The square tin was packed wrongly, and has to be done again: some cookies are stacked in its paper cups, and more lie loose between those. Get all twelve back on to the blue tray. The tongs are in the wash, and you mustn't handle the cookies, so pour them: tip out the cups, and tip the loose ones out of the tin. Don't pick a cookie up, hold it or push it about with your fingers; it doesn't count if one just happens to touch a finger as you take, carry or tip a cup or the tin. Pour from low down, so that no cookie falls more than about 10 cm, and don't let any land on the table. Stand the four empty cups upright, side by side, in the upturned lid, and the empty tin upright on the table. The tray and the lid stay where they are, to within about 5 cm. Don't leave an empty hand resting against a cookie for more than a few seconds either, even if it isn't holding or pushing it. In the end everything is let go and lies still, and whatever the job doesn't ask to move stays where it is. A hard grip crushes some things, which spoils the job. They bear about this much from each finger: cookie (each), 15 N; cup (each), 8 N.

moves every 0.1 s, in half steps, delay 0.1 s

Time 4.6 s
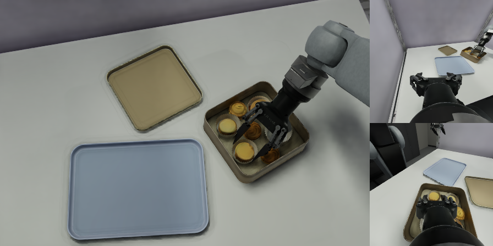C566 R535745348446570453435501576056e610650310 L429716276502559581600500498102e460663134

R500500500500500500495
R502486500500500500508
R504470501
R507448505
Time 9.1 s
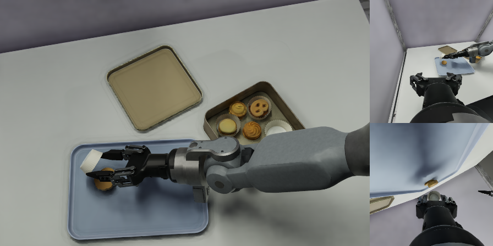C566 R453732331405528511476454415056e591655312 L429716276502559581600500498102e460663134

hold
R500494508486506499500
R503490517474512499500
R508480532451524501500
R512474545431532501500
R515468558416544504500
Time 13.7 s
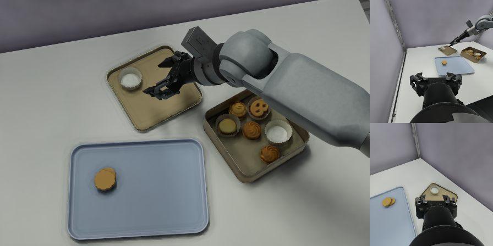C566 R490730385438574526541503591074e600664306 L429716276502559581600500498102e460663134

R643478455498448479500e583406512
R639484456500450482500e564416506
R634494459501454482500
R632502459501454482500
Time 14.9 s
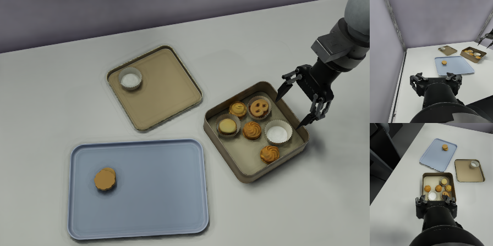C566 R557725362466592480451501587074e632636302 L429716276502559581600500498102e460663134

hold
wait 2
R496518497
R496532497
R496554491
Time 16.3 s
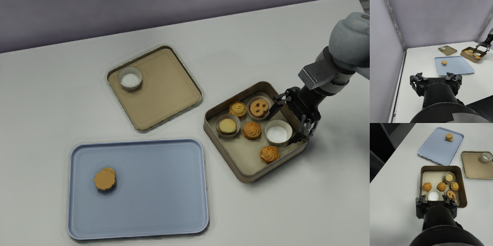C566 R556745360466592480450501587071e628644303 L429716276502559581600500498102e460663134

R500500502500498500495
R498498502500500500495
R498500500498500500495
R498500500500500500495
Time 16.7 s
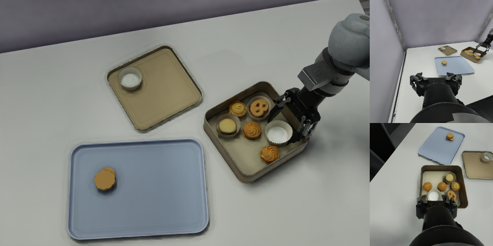C566 R556745360467592480450501586065e627643304 L429716276502559581600500498102e460663134

R498500502500500500495
R500500500500500500495
R502500500500500500495
R500500500500500500495
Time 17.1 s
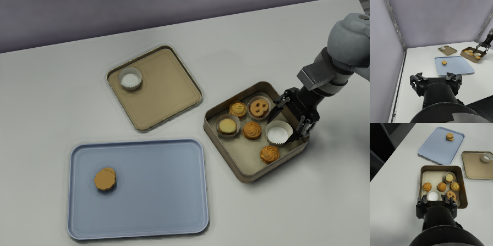C566 R555745360466592480450501586061e627643304 L429716276502559581600500498102e460663134

R500500500500500500495
R502486500500500500508
R504470501
R504448503
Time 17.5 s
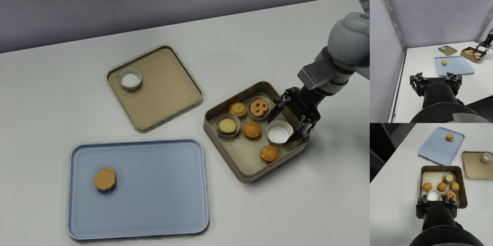C566 R556744360467592479449501586061e627642304 L429716276502559581600500498102e460663134

R503434505
R501434506
R501444506
R468458518500510502500
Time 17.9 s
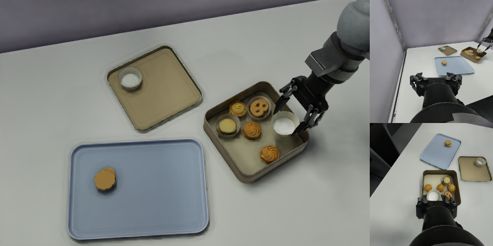C566 R557732360467592479450501586061e630637303 L429716276502559581600500498102e460663134

R437466532500520502500
R393474548502528500500
R368478562502534500500
R359486562500534502500
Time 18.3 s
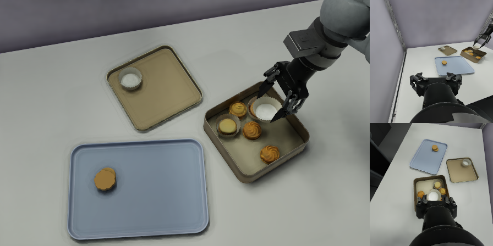C566 R543726368464592485466502594061e623636307 L429716276502559581600500498102e460663134

R365494565500536502500
R362518569502540502500
R354538569502542502500
R376550551498534500500
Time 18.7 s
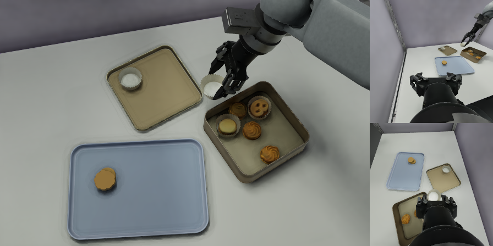C566 R515727382461592497493500600061e602640314 L429716276502559581600500498102e460663134

R402550542498526500500
R454548528500516500500
R490546510500506500500
R505546505
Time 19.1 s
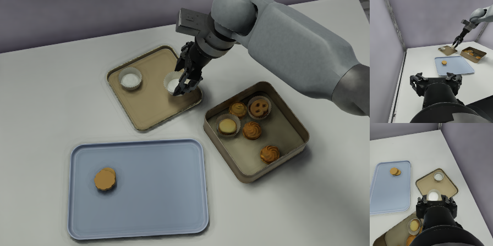C566 R499736388461592503508501600061e581647315 L429716276502559581600500498102e460663134

R502544502
R498534498
R502526498
R502514500500500500514
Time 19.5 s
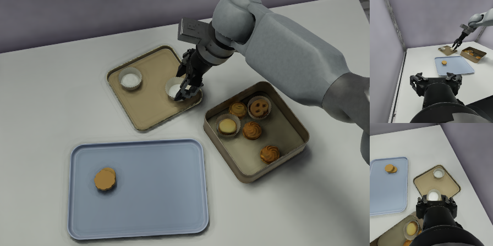C566 R499744388460592503508501600061e578650314 L429716276502559581600500498102e460663134

R500508500500500500514
R500504500500500500510
hold
hold
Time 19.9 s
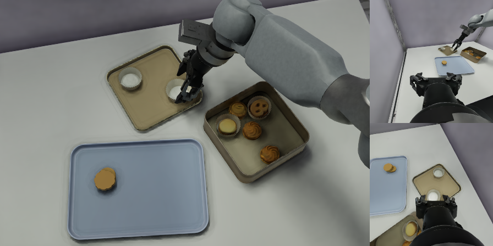C566 R500745389460592503509501600074e577651314 L429716276502559581600500498102e460663134

hold
hold
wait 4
R500482500
R502466498
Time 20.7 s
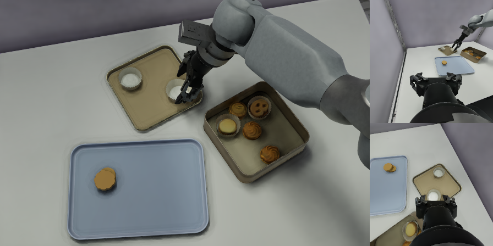C566 R500745388461592503508501600074e578651314 L429716276502559581600500498102e460663134

R506444501
R508432502
R508442502500504502500
R508460500500506502500
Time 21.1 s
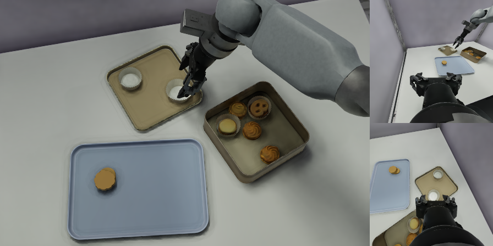C566 R501735388461592503509501600074e584647315 L429716276502559581600500498102e460663134

R515474497499520504500
R517474495501534504500
R523478484501546506500
R530484479504554503500
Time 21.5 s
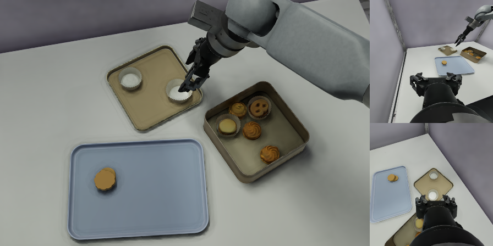C566 R504730388458590510528502596074e594643315 L429716276502559581600500498102e460663134

R551488481504572501500e569400499
R569494473502590500500e582452485
R577498462502600502500e581496479
R575498449502606502500e565524478
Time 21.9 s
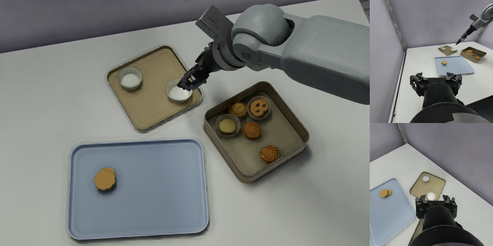C566 R508726387462587530562501578074e604632316 L429716276502559581600500498102e460663134

R579500442504610503500e547542479
R582502436504610503500e526556483
R583506431502602502500e509560485
R572506433504588503500e492556490
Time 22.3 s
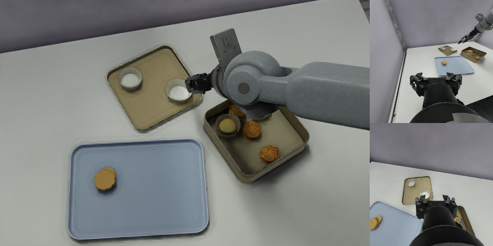C566 R520725380485583553597501526074e610638313 L429716276502559581600500498102e460663134

R558506444510566502500
R557504456514560501500
R567506458515558497500
R570506457515556495500
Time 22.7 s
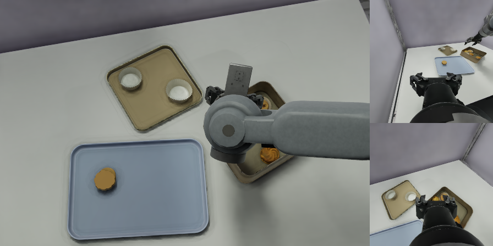C566 R535726368516578561596502472074e606644312 L429716276502559581600500498102e460663134

R554508466511542496500e440404535
R544488494512524492500
R524492501505512495500
R508498500e487480504
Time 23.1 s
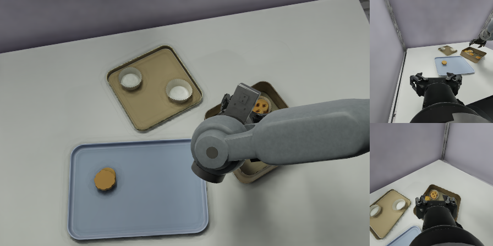C566 R543727361534573559585503447074e598634317 L429716276502559581600500498102e460663134

R502498500
R502496502
hold
hold
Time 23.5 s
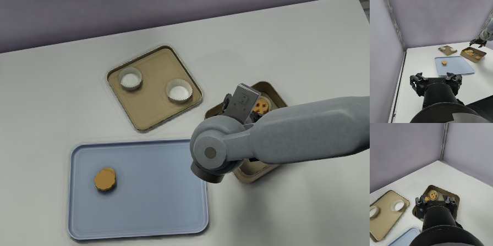C566 R544727361536573559584502446074e596633317 L429716276502559581600500498102e460663134

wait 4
R504514509500502500495
R507528518500504500495
R513548525500504498495
R515560527498504498500
R519562526
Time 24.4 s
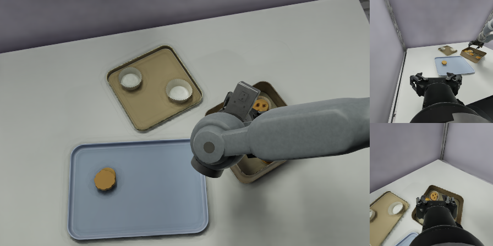C566 R545733365536573558583502445069e595636317 L429716276502559581600500498102e460663134

R520556524
R515542517
R510530510
R505518505500500500495
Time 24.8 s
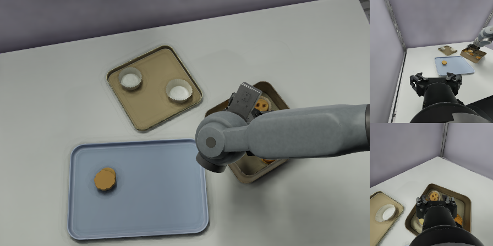C566 R548743370538573557583501444068e595642316 L429716276502559581600500498102e460663134

R504512503500500500495
R502506500500500500495
R502504500500500500495
R502504500500500500495
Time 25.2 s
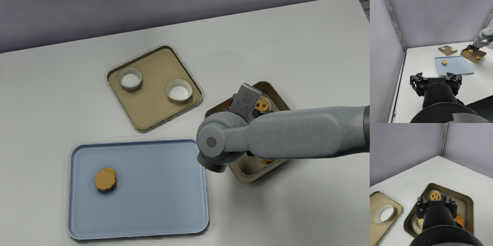C566 R549744371537573558583502444063e595643315 L429716276502559581600500498102e460663134

R502502498500500500495
R502502498500500500495
R502502500500500500495
R500502500500500500495
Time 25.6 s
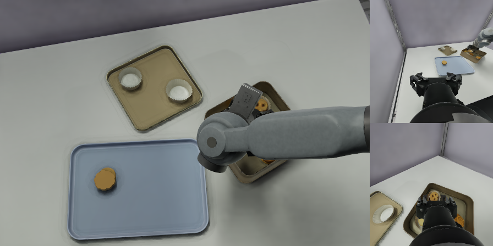C566 R549745371537573558583502444057e595643315 L429716276502559581600500498102e460663134

hold
hold
R500486498502500498495
R498470498505500497508
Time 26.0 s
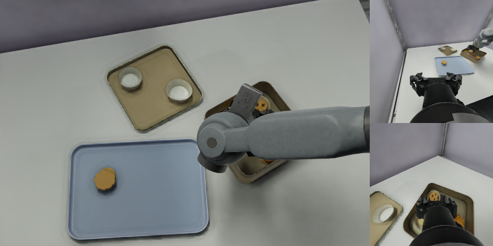C566 R549745370537573558583502444056e594643316 L429716276502559581600500498102e460663134

R496446497509500494500
R494430499512500492500
R487438493509498494500
R487450493507498495500
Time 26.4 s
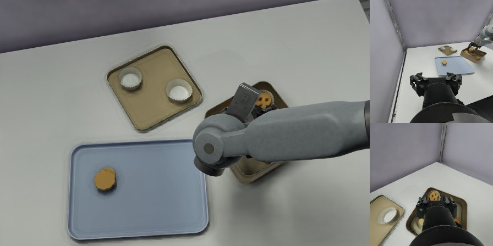C566 R549735370541567562583501444056e593638317 L429716276502559581600500498102e460663134

R478470486502488498500
R467482481502480500500
R451490468500464498500
R435492459500450498500
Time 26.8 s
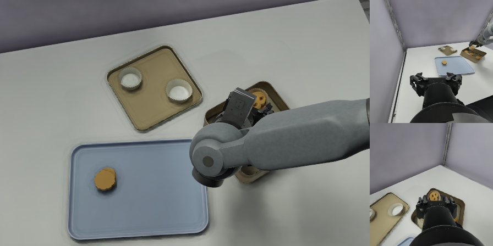C566 R544730366534565568588502453056e593633317 L429716276502559581600500498102e460663134

R421494448498440498500
R413494442498432498500
R412494440498430498500e540494494
R414496438499430496500e544496492
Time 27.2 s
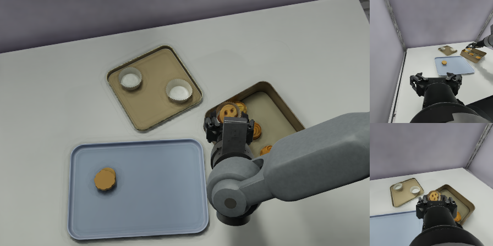C566 R528728358501565576600500498056e597630317 L429716276502559581600500498102e460663134

R416502439498432498500
R418500441500434498500
R417502443503430496500
R410504440503424494500e515480497
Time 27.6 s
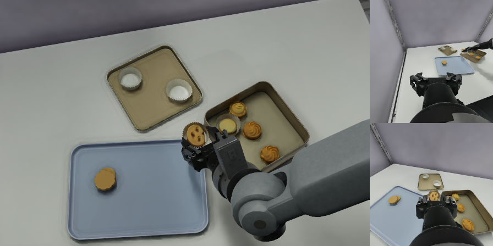C566 R509729347464565567587499549056e602627316 L429716276502559581600500498102e460663134

R413508442505422493500e508484500
R412510448507422495500
R421512458511428494500
R427512465516436493500
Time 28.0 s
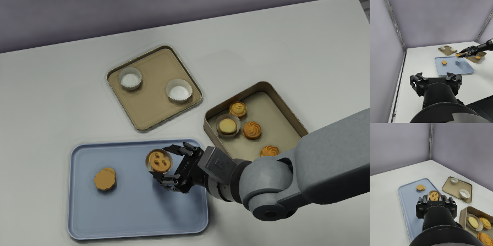C566 R489731335434565537545494589056e602623317 L429716276502559581600500498102e460663134

R440512472520446494500e462504507
R451508480525454495500e469512504
R457510481539450497500
R456510477553440498500
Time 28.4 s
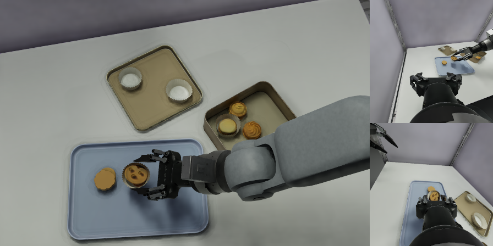C566 R476732329425563519504476597056e593622318 L429716276502559581600500498102e460663134

R469514484564438498500e463510503
R473508493573438502500e480520500
R484506499570450506500
R492504500568456505500
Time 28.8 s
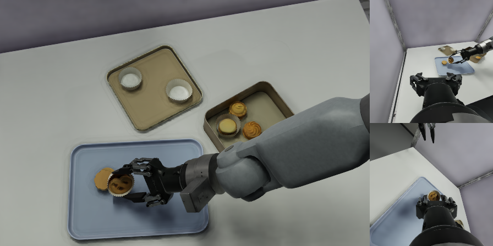C566 R468732325417555512465434567056e586624319 L429716276502559581600500498102e460663134

R498504500575456504500e496518499
R499500506580456505500e508528500
R501498506584460508500
R499500504592458510500
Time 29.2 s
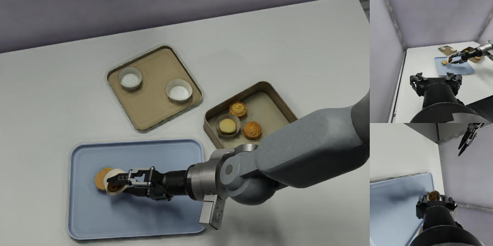C566 R466731323411545512456410505056e582627319 L429716276502559581600500498102e460663134

R499502496590460507500e486528497
R502504500589464505500e498534498
R500500508576476507500
R499502506568480505500
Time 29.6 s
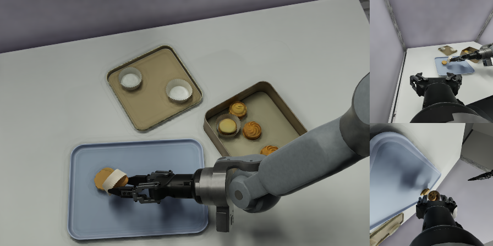C566 R467731320406531512469429437056e580632318 L429716276502559581600500498102e460663134

R499504496548484503500e556554495
R502498511529494506500e567554493
R500494512513500505500
R497494507
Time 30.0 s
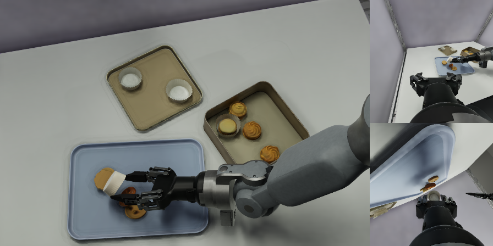C566 R467733319404525511478452415056e585639317 L429716276502559581600500498102e460663134

R497496504
R498496502
R498496502
R498496502
R498496502
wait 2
R500494508488504500500
R503490515474508499500
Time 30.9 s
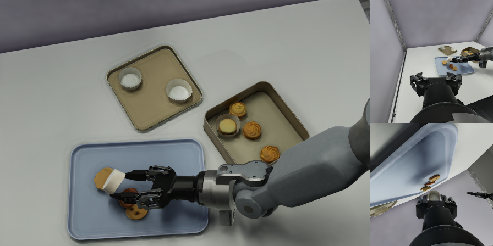C566 R467732319404525511477451416056e587641317 L429716276502559581600500498102e460663134

R508480530451518499500e573514490
R508472542431526497500e584514486
R511462557414538500500
R509458559406542502500
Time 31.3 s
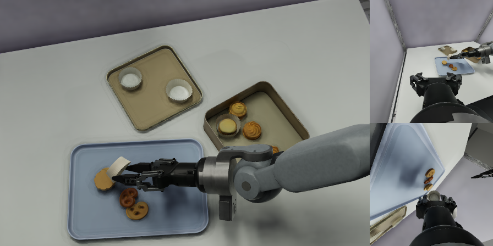C566 R468729328407534515464423448056e599642315 L429716276502559581600500498102e460663134

R512462563404546502500
R513466568404550500500
R512472565412550501500e536526483
R510478565420550503500e526536483
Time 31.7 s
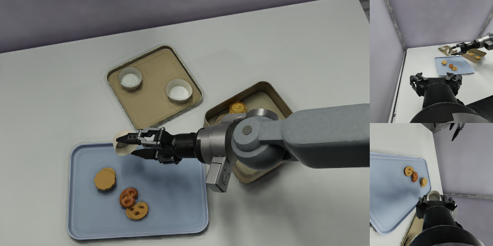C566 R471723344413547518459413526056e608642313 L429716276502559581600500498102e460663134

R515494568420554501500
R514502574423556499500
R515512580425562500500
R515520582425566500500e471548492
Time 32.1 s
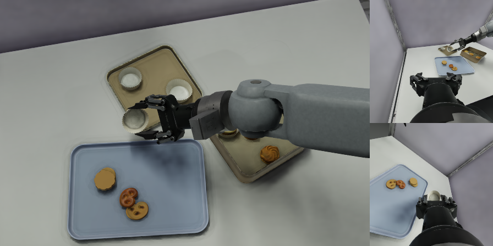C566 R476724360422559521483448583056e609648311 L429716276502559581600500498102e460663134

R513526578431562499500e463552493
R510526573439560500500
R506528554457544500500
R505528538473530501500
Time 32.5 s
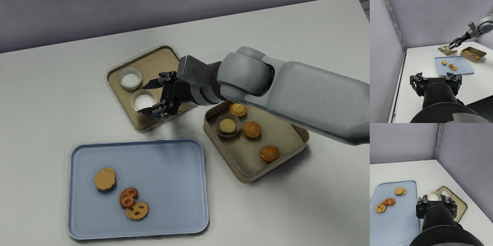C566 R481731375433571522524493597056e602656310 L429716276502559581600500498102e460663134

R502536519486516499500
R499538504
R496540497
R499544496e488506500
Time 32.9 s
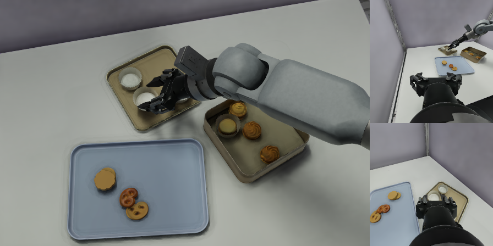C566 R481738379435573523534501594056e597659309 L429716276502559581600500498102e460663134

R499538494e489502502
R501528496
R498512500500500500518
R498506498500500500519
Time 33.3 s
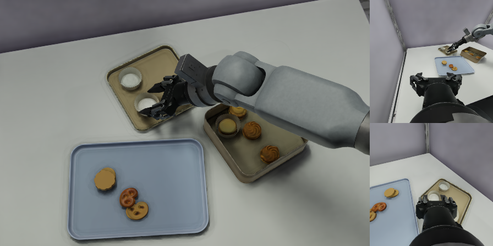C566 R482744379435573522534501594058e595660309 L429716276502559581600500498102e460663134

R497504495500498502514
R497502495
R501504496
R499504496
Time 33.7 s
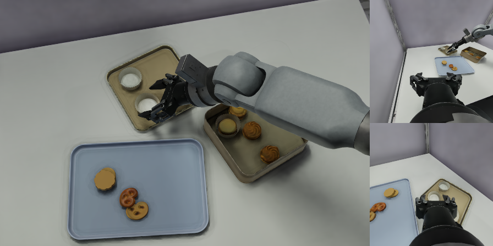C566 R481744379435572522534501594074e595660309 L429716276502559581600500498102e460663134

R499502496
hold
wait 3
R502490498
R507480497
